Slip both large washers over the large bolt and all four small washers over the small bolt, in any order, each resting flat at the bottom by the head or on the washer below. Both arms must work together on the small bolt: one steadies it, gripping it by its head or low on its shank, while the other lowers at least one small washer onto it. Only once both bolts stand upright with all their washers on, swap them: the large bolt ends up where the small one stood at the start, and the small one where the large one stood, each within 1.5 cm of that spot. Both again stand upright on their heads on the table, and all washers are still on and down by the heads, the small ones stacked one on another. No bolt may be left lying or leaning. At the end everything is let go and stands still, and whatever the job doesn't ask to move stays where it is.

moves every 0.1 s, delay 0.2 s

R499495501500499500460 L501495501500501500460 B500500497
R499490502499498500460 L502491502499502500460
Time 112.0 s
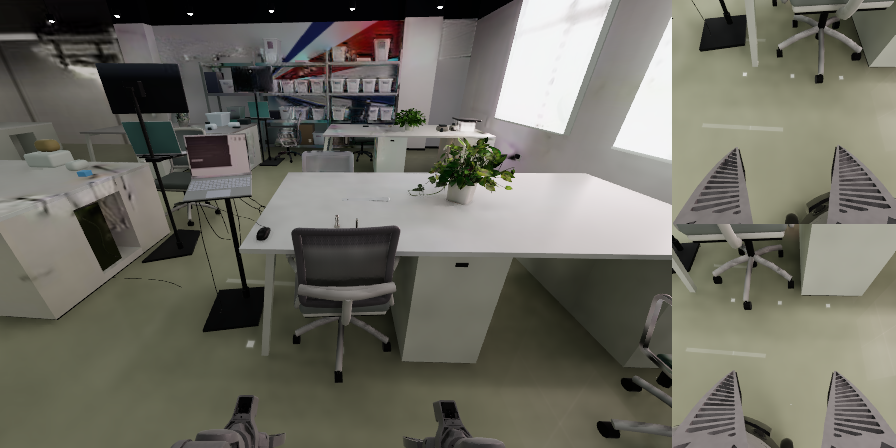C528 R563716347498586551600502499118e552611230 L449718352501588547600500498118e437611234 E500527

R497478505498495500460 L504478504498505500460
R496467509498492499460 L506467507498507500469
R495454514499490499462 L507455511498510501478
R495446515498488499485 L508447513498512501500
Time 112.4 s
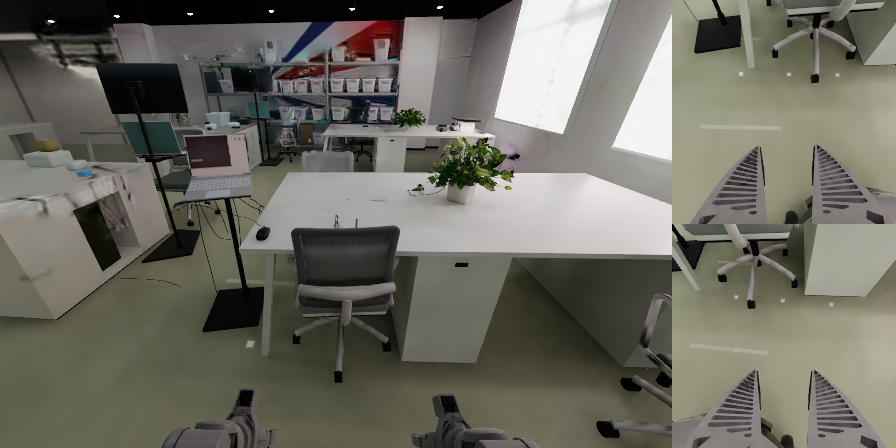C528 R561711348496587549600503504055e554612231 L451712353504589546600499493057e434611236 E500527

R495441516498487499500 L507442515498513501500
R497441517502486500500 L505441513500513500500
R500464512498493498500 L501464509497507502500
R504464510495494495500e589477556 L499457509495509504500e426446557
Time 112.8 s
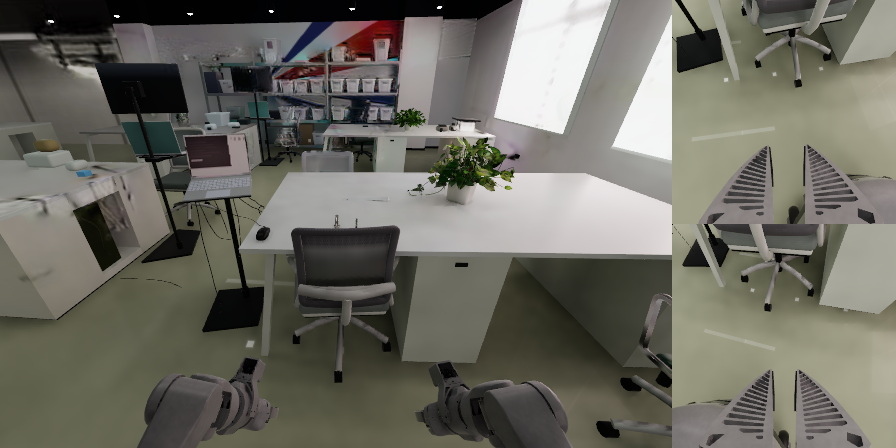C528 R557690353486588546598504521028e565613238 L456693357512589543597498477042e424608244 E500527

R505450512493491493500e594463573 L501441512494512504500e425429571
R507430515493487493500e599447586 L499424515494515505500e428414579
R511414517493484492500e598432595 L496412517494517506500e435402583
R515402519493483491500e592418600 L492402519495518507500e445391583
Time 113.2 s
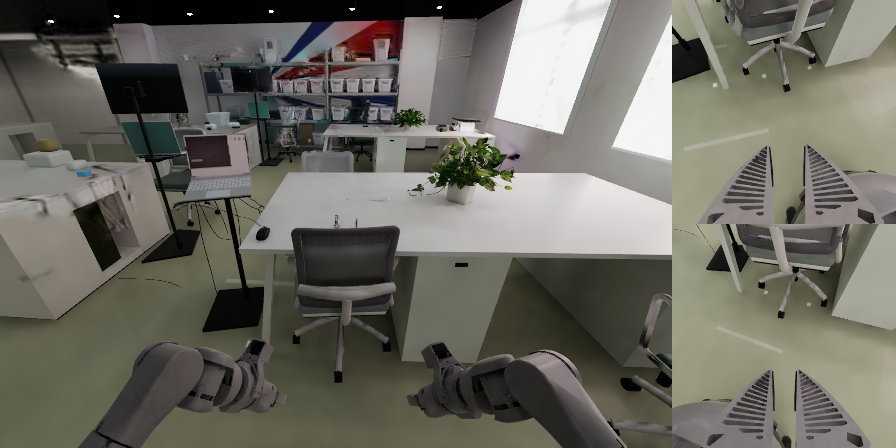C528 R552682356481587545596506529028e581611245 L461685359516590541595497470042e410600254 E500527

R520394522493482490500e583404601 L488397522495518507500e455383580
R524389525494483490500e573392598 L485395526496516507500e468379572
R529387530496484490500e560382589 L482397533499514507500e481381559
R530388536498487491500e546379575 L488402535501512505500e493387546
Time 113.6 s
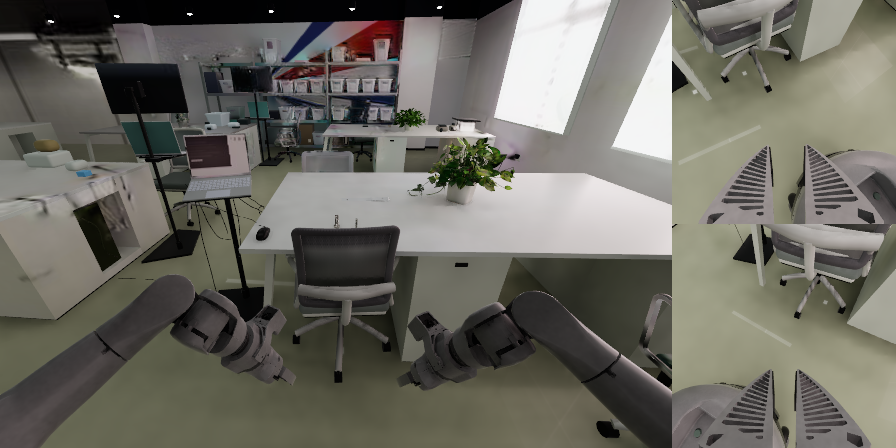C528 R543663358474590534587507548028e601595268 L469662360522593529585495448042e396573278 E500527

R522392537500488493500e530379561 L496406534501512504500e502392536
R513395536500488496500e518380550 L501408534502512503500e511396528
R507396535501487497500e508381541 L505408533502513502500e518398521
R505401535502488497500e500390532 L505414532503512502500e521409514
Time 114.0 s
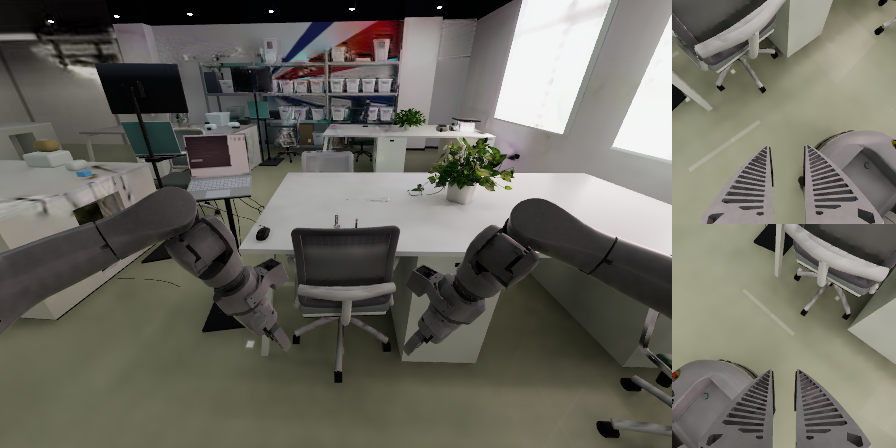C528 R546641362476594525578504562028e613569289 L468640364521595521576497436042e393543294 E500527

R503406533503488497500e493401524 L507420530503511502500e524422508
R498420529503490498500e489422517 L508435526504509501500
R495436523504492499500e488445511 L508455517503507501500
R494462514503496499500 L504477506501504501500
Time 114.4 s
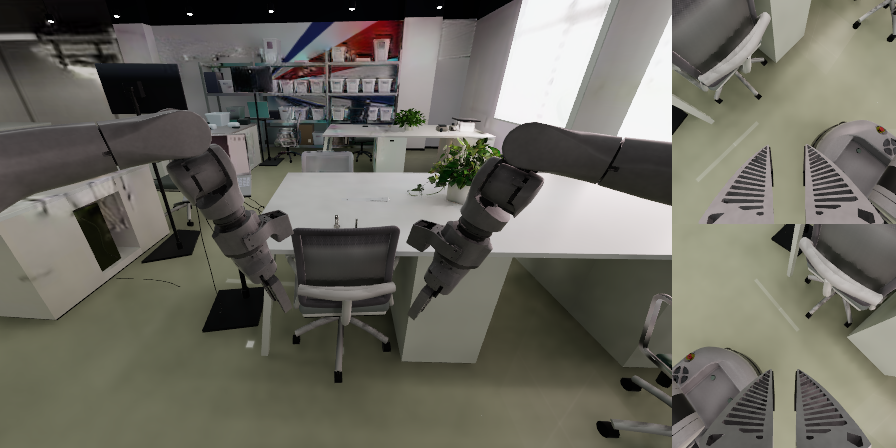C528 R547618368476596517568504573028e615538301 L470615371522596515565497424042e400512301 E500527

R496481507501498499500 L502485504
R499493502 L500493502e506486499
R500498501e500491499 L499498500e505488499
Re501493498 L503493504
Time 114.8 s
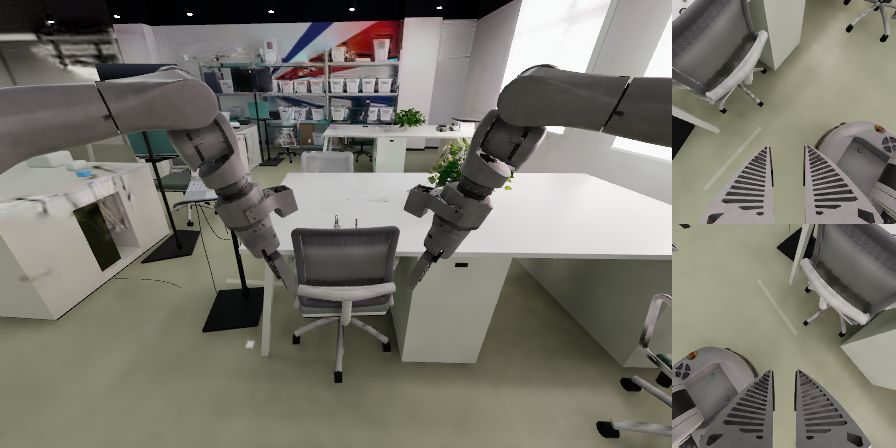C528 R545600374476595518563501578028e611524304 L472604375522596516560500420042e404503301 E500527

R497495503 L502497502
R497497501
R497498500
hold
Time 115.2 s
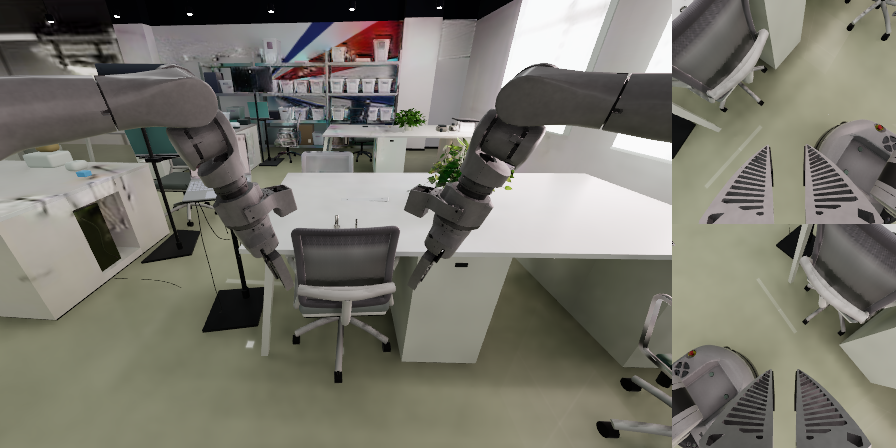C528 R546600374477596518563501578028e611522304 L472603375522596517560500420042e405501300 E500527

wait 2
B505500500
B510500500
B515500500
B519500500
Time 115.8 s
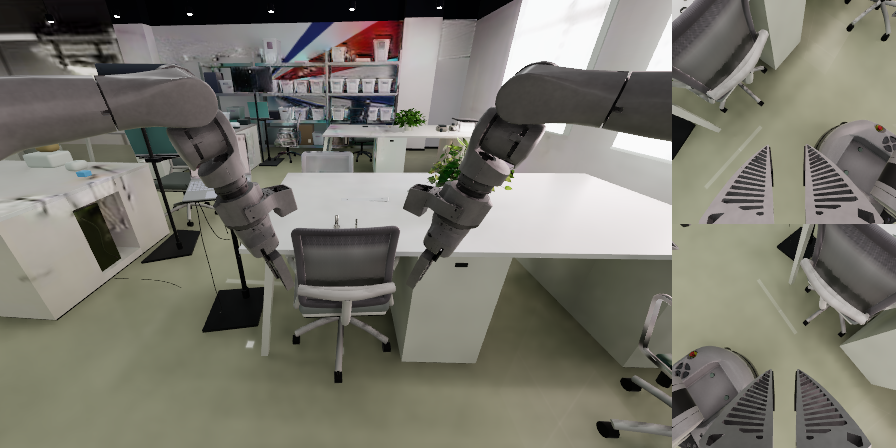C528 R546600374476596518563501578028e611522304 L472603375522596517560500420042e405501301 E500527

B521500500
B522500500
B522500500
B522500500
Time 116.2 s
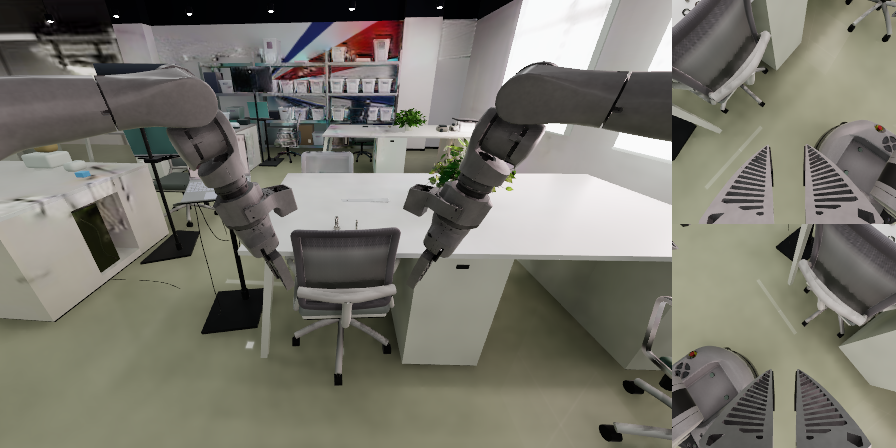C527 R545599375477596518563501578028e610520305 L471601377522596517560500420042e404499302 E500527

B522500500
B522500499
B522500500
B522500500
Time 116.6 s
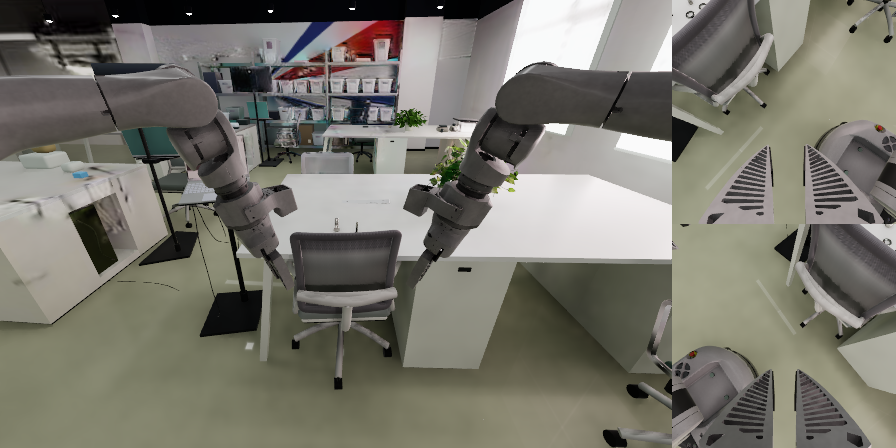C527 R543603376476596518562501578028e609525306 L469606377522596517561500421042e402504302 E500527

B522500500
B522500500
B523500500
B523500500
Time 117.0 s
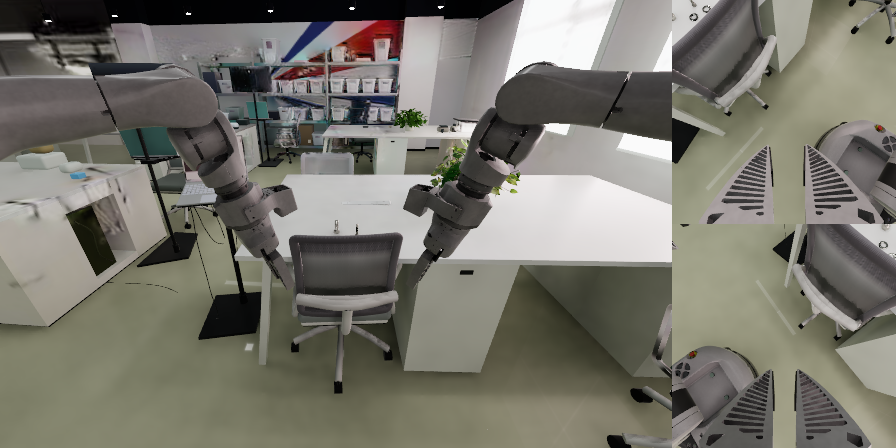C527 R545598373476596518562501579028e612520303 L472601373522596517561500421042e405499298 E500527

B523500500
B523500500
B522500500
B522500500
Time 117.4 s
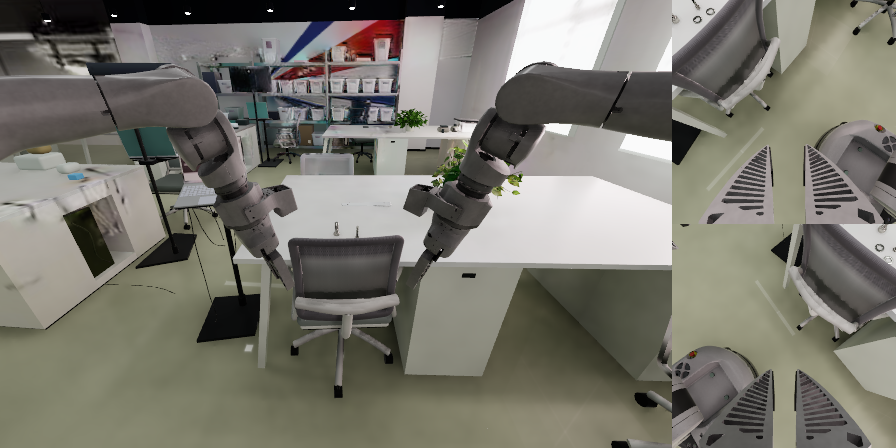C527 R543599373477596518564501577028e608520302 L470601375522596516560500420042e402499301 E500527

B522500500
B522500500
B522500500
B522500500
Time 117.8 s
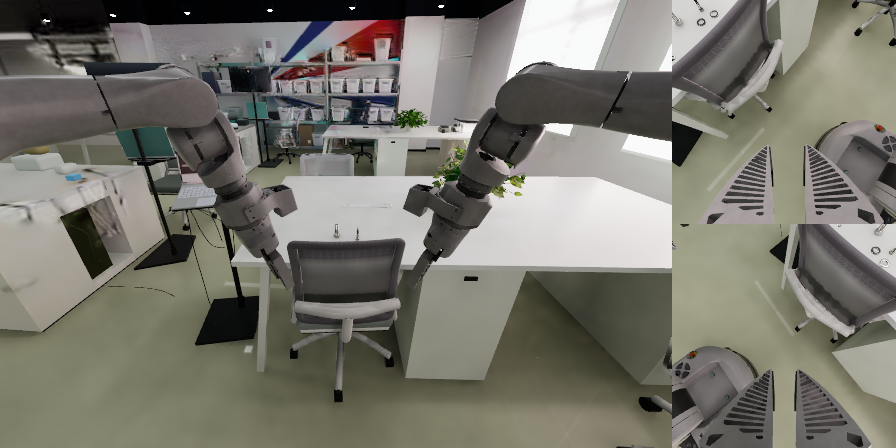C527 R546598374476596518563501578028e612520303 L472601375522596517560500420042e405499300 E500527

B522500500
B522500500
B522500500
B522500500
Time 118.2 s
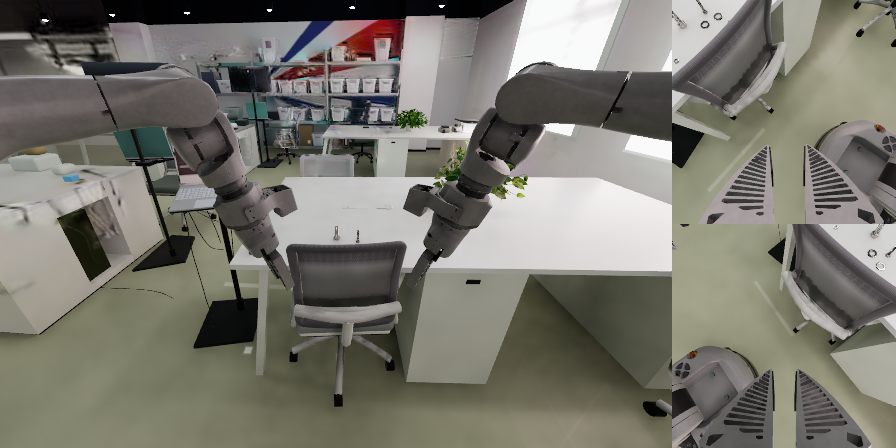C527 R544599374476596518562501578028e610520304 L470601374522596517561500421042e403500298 E500527

B522500500
B523500499
B523500500
B523500500
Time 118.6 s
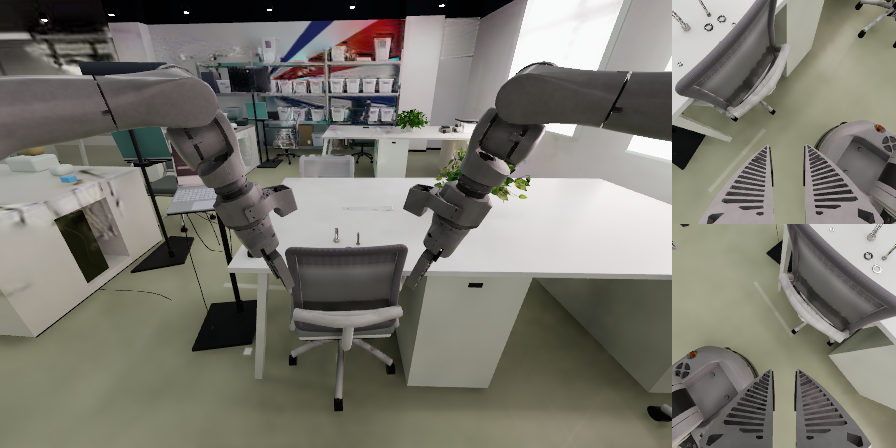C527 R544598370476596518563501578028e609520300 L470601371522596517561500420042e403499296 E500527

B523500500
B522500500
B522500500
B522500500
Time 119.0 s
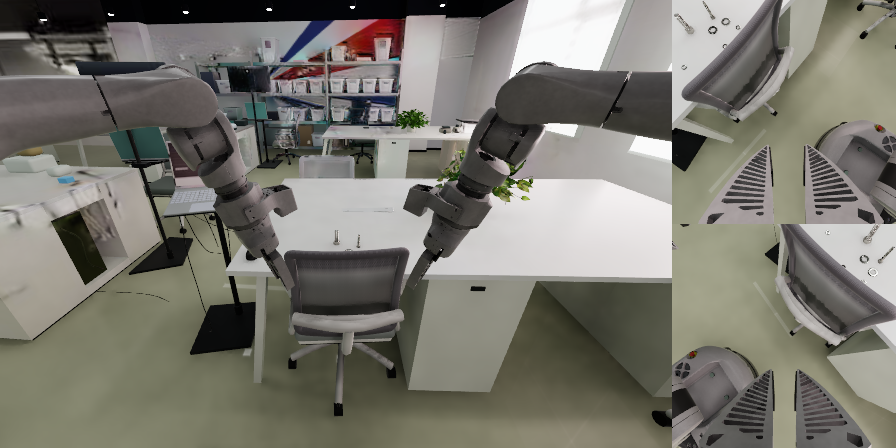C527 R542602377476596518563501578028e607523307 L468604378522596517560500420042e401502303 E500527

B522500500
B522500500
B522500500
B522500500
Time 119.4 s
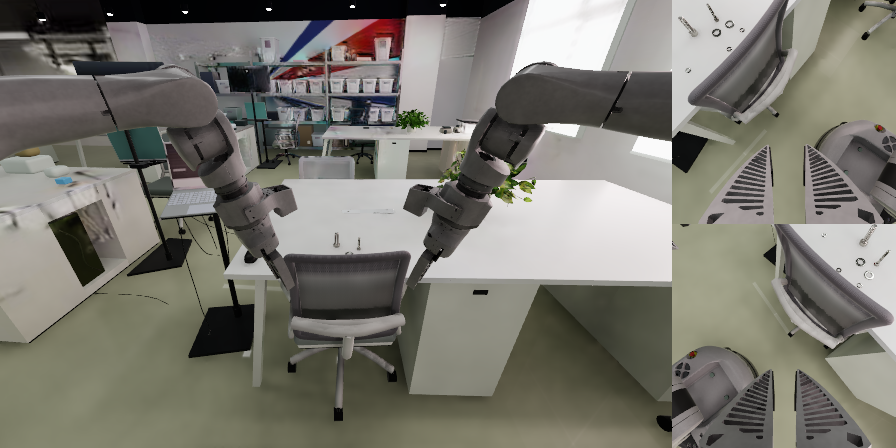C527 R545600373477596518563501578028e610522303 L471603375522596517560500420042e404501300 E500527

B522500500
B522500500
B522500500
B523500500
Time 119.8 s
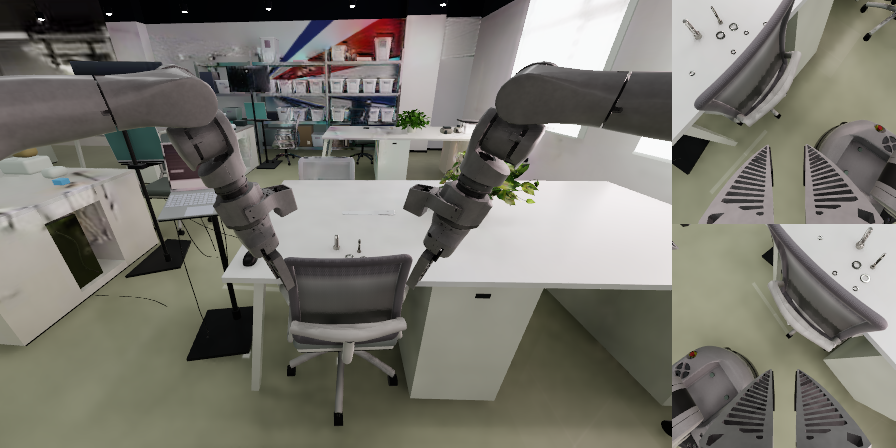C527 R544599374476596518562501578028e610521304 L470602374522596517561500421042e403500300 E500527

B523500500
B523500500
B522500500
B522500500
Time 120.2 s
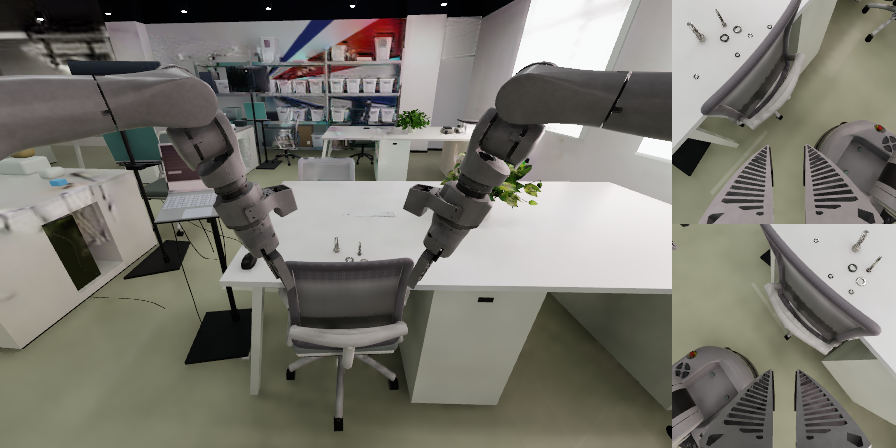C526 R542599373477596518563501578028e607521303 L469602375522596517560500420042e401500300 E500527

B522500500
B522500500
B522500500
B522500500
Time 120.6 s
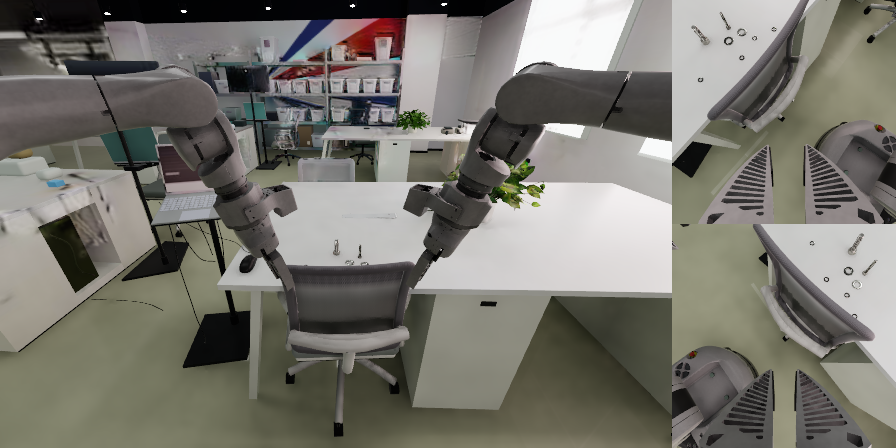C527 R549601378476596518562501579028e615522308 L475603378522596517561500421042e409501302 E500527

B522500500
B522500500
B523500500
B523500500
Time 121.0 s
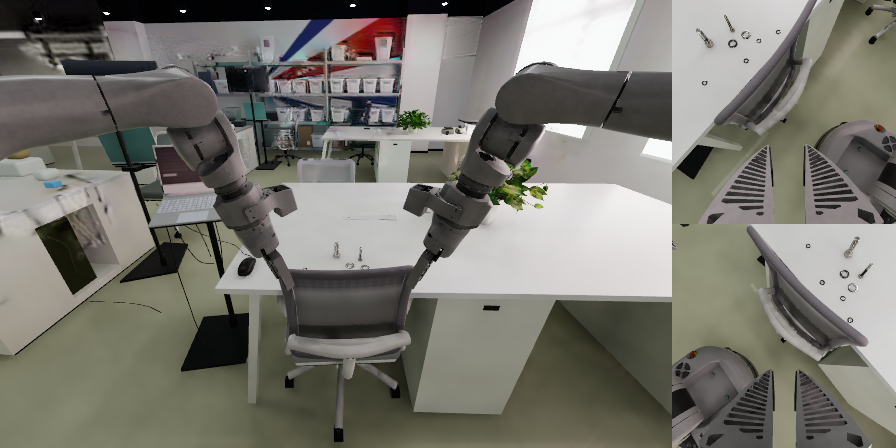C527 R546600379476596518562501578028e612521309 L473602380522596517561500421042e406500304 E500527

B523500500
B522500500
B522500500
B522500500
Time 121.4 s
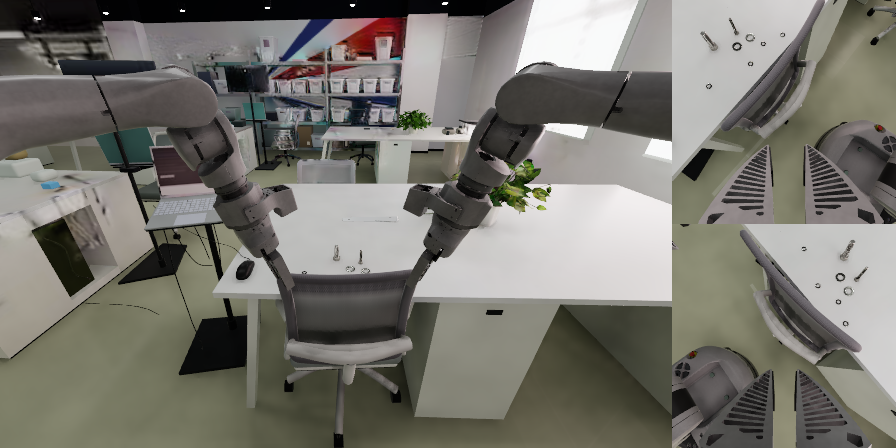C527 R550597375476596518562501579028e617519306 L476599375522596517562500421042e410498299 E500527

B522500500
B522500500
B522500499
B522500500
